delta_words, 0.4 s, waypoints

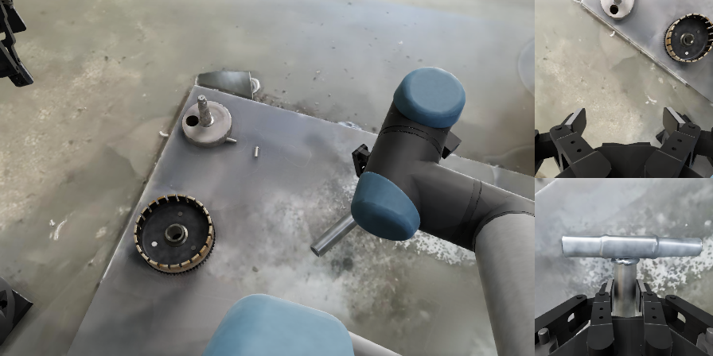R 186 729 313, 0 100 0, 66 0 -75, 24. L -317 475 403, 1 100 0, 31 -1 -95, 85. Camera 784, 0 90 43, 100 0 0

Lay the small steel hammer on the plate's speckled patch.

R down 15 tipaway 0 close 24 L right 0
